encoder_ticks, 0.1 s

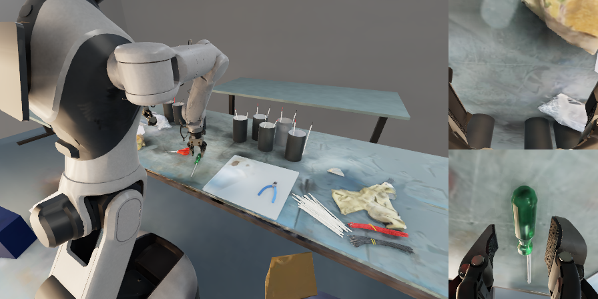R joints -168 94 122 -74 62 25 30, 383 -35 27, 0 1 -100, 38 -92 -1, 51. L joints -35 -42 66 -101 134 -25 35, 370 340 136, 0 0 -100, -8 100 0, 120. Camera -315 -642 592, 73 46 -50, 52 -85 -1
133,3121,3441,1205,2756,2333,2389,51,1650,1567,2794,903,3568,1765,2446,120

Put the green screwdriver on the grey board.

109,3133,3427,1232,2758,2324,2387,52,1650,1567,2794,903,3568,1765,2446,121
